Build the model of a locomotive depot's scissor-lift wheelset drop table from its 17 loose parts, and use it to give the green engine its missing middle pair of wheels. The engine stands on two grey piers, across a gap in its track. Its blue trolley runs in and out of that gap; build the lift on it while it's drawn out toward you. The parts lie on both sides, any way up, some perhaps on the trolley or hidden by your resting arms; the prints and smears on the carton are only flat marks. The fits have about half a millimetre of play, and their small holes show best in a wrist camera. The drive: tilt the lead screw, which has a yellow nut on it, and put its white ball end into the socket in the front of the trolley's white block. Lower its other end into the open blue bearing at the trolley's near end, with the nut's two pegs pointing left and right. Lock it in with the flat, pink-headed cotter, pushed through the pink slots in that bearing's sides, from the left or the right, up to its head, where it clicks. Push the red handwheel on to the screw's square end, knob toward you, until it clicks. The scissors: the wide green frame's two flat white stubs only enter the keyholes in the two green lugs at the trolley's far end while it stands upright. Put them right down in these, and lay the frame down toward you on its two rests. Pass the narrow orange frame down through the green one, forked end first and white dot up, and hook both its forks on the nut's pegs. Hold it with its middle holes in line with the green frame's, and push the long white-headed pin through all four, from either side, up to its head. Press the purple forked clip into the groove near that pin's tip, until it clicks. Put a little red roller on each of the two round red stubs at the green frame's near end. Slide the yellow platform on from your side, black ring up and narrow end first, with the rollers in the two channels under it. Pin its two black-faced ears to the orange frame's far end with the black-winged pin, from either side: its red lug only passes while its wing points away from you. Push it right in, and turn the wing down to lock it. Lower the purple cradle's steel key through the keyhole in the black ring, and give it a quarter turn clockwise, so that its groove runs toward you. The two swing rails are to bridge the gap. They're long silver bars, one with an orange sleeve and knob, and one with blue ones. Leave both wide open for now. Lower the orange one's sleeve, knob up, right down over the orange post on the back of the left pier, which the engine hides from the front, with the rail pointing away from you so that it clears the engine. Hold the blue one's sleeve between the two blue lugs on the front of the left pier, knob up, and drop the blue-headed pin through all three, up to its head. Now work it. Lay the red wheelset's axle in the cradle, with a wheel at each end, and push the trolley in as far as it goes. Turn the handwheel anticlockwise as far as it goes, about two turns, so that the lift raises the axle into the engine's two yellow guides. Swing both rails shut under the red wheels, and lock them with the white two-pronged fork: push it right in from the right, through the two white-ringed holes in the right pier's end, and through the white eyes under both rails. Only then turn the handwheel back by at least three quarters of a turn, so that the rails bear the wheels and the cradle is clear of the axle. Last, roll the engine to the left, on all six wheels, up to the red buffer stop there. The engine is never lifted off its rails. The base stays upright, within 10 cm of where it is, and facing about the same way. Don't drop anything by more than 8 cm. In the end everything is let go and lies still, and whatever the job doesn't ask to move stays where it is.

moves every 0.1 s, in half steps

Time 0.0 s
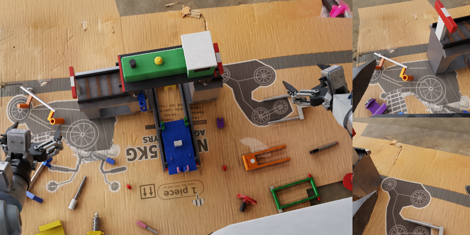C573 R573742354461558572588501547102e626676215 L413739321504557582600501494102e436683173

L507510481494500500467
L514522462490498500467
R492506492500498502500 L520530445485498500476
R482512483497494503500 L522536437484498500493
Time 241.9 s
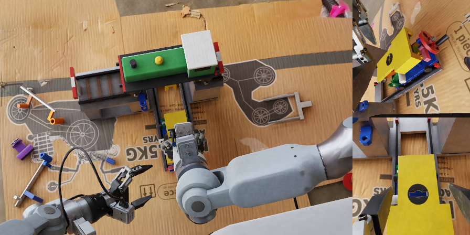C573 R499769322488578561598498521066e593684293 L482769288580544541495573431101e389658223

R549484487496480493493
R560498490494472490500
R555504495496478491500
R549504496496478493500
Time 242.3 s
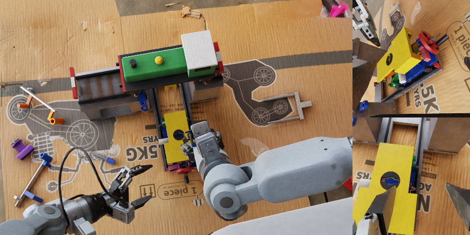C573 R510768320484581556593493537062e605676295 L482769288580544541495573431101e389658223

R555510493494472490500
R555508502496480491500
R549508500498480491500
R556510498496472491500
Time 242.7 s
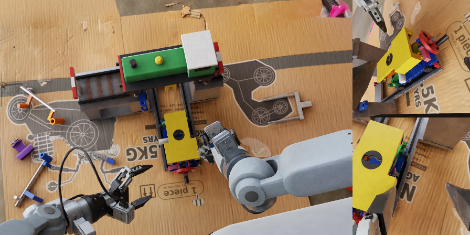C573 R520771319479584550584489553062e615667296 L482769288580544541495573431101e389658223

R556510500496478491500
R553508501496480491500
R557510496494472490500
R555510502496480491500
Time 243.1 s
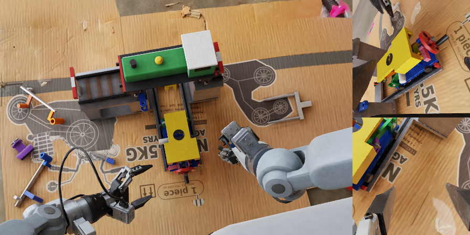C573 R532773318478587543573486567062e624657296 L482769288580544541495573431101e389658223

R553508503498480491500
R556510498496472491500
R557510502497480489500
R557512504497480489500
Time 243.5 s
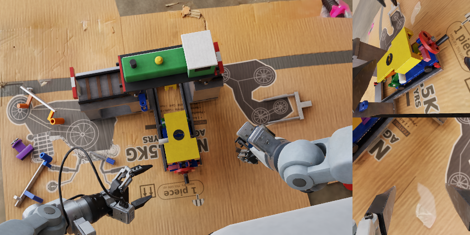C573 R542775317476590537559484579062e630649295 L482769288580544541495573431101e389658223

R562514501497472489500
R561512505499480489500
R559512504496482491500
R562514499494474490500
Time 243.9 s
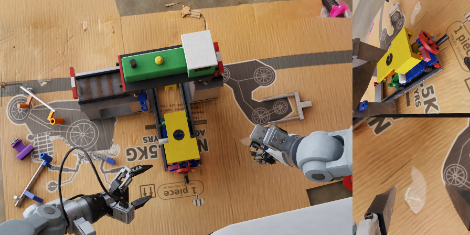C573 R553778316476592529543483589062e634643294 L482769288580544541495573431101e389658223

R562512507497480489500
R560512507497480489500
R564512502497474489500
R561512505499480489500
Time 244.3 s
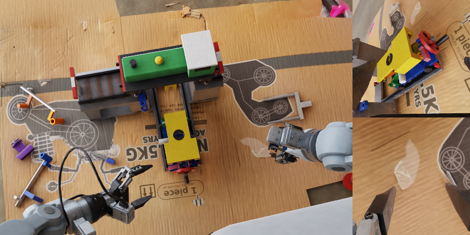C573 R565780315478595523526483595062e637637293 L482769288580544541495573431101e389658223

R559512504497480489500
R564514502495474488500
R560512507498480491500
R558512506498480491500
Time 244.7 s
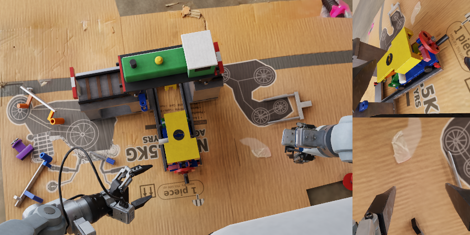C573 R576783314481597517509485598062e638633293 L482769288580544541495573431101e389658223

R566514500497474489500
R557510504496482491500
R557510504496480491500
R561512505497474489500
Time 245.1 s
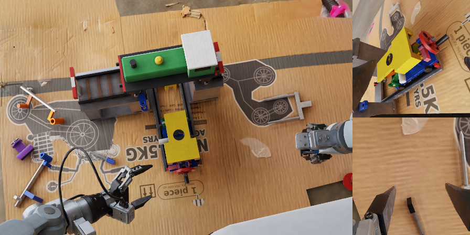C573 R587785314486598511490488599062e639630293 L482769288580544541495573431101e389658223

R557512504497480489500
R547510503498484493500
R538508503497482495500
R538508503498484493500e490492514
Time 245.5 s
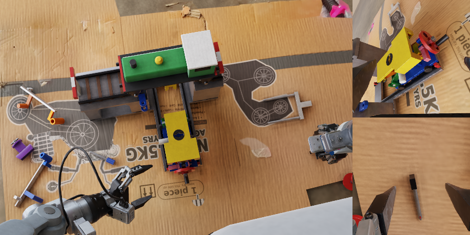C573 R597787313490599507477491597062e638629294 L482769288580544541495573431101e389658223

R530506505500488494500e490494514
R521504505499490496500
R518504502499492498500
R516504504499494498500
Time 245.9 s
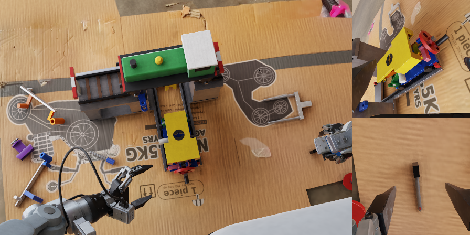C573 R602788313493600505471493595062e637628296 L482769288580544541495573431101e389658223

R514504503499494498500
R513502505500492498500
R514502503500492498500
R510502502
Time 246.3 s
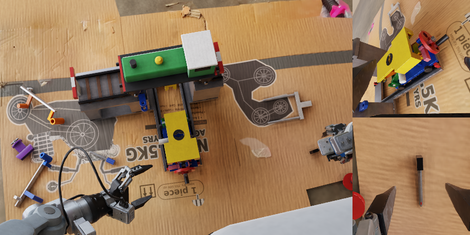C573 R604789313494600505466494594062e637628296 L482769288580544541495573431101e389658223

R505502503
R499500504
R499500504
R499500504
R497500503
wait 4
R500506502499500504467
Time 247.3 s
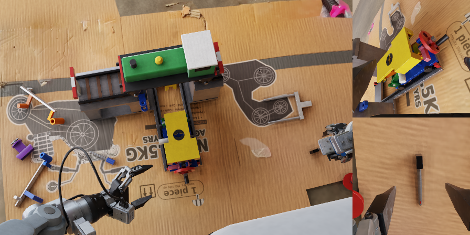C573 R604789313493600504466494594057e637628297 L482769288580544541495573431101e389658223

R501512502498500508467
R505512503499500506476
R503512505499500506492
R499514504498500508500
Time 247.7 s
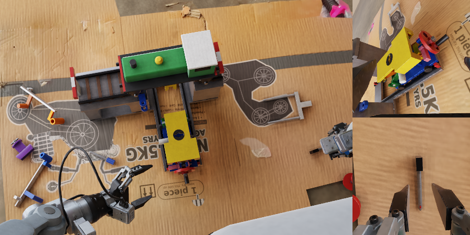C573 R604791314488599503465493594029e636630297 L482769288580544541495573431101e389658223

R503512503499502506500
R503512503500502506500
R499514504500500508500
R501512502
